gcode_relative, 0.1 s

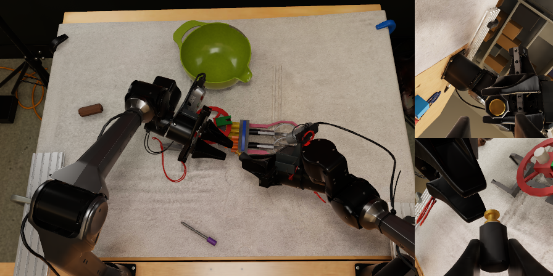R 233 -18 154, 36 84 -41, 54 -55 -64, 18. L 262 37 160, -35 -89 -29, 47 -44 77, 29. Camera -33 17 968, 37 6 -93, 0 -100 -7

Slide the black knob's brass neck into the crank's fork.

T1 G91 G1 X0.0 Y0.0 Z0.0 A0.0 B0.0 C0.0 S0.0
T2 G91 G1 X0.0 Y0.0 Z0.0 A0.0 B0.0 C0.0 S29.3
